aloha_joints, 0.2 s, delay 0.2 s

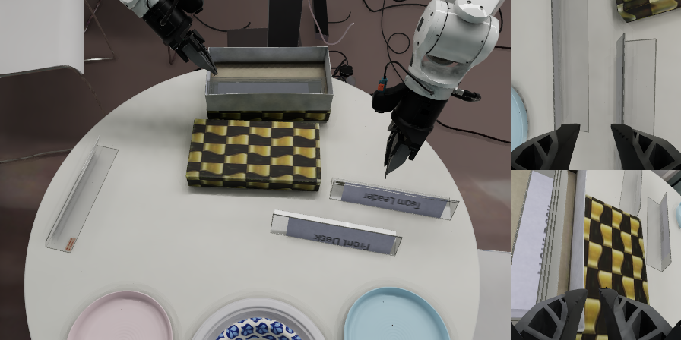R joints -22 -1 -4 -123 20 2 29, 361 -167 165, 38 61 -69, 88 -2 47, 8. L joints 31 -52 -28 -76 17 16 -63, 577 160 128, 39 -22 -90, -88 20 -43, 23. Camera 964 -94 803, -50 1 -87, 2 100 0
[0.534, -0.900, -0.483, -1.322, 0.293, 0.278, -1.096, 0.31, -0.387, -0.009, -0.064, -2.147, 0.356, 0.027, 0.501, 0.11]

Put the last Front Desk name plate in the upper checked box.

[0.450, -1.095, -0.404, -1.213, 0.397, 0.417, -1.125, 0.43, -0.403, -0.074, -0.077, -1.932, 0.331, -0.136, 0.480, 0.10]
